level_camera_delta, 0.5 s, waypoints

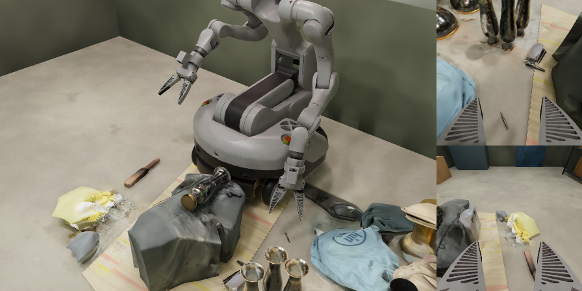R -221 994 1840, -54 61 -59, -74 0 67, 119. L 277 1295 1387, -17 87 -46, -96 -4 27, 119. Camera 1470, 0 56 83, 100 0 0

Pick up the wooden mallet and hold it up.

L529605508533464495499
